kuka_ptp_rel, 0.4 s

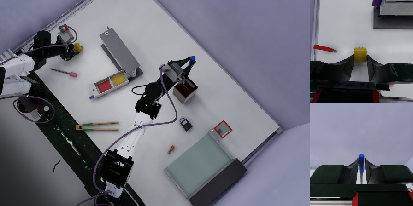R joints 23 108 87 37 22 -6, 562 -134 358, 97 2 25, 2 -100 0, 18. L joints 22 69 15 19 22 15, 290 361 34, 85 -7 -53, -8 -100 1, 40. Camera 199 -348 1356, 15 18 -97, 75 -66 0

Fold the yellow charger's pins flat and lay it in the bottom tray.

R: PTP_REL {A1 0.03, A2 1.07, A3 -4.39, A4 5.48, A5 0.03, A6 -0.01}
R: GRIP(0.0)
L: GRIP(20.4)
